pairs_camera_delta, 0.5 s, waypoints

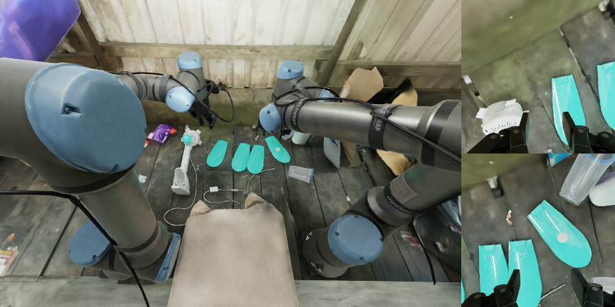R 182 -79 847, 0 58 82, 95 26 -18, 66. L -108 -128 870, 9 53 85, 89 34 -31, 46. Camera 765, 1 -59 -81

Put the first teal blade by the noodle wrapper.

R: position x=+5 y=+4 z=+8 rotation rx=-1.4 ry=-0.4 rz=+0.9 grip=-1 | L: position x=+69 y=+48 z=+75 rotation rx=-3.7 ry=-8.9 rz=-3.3 grip=+20
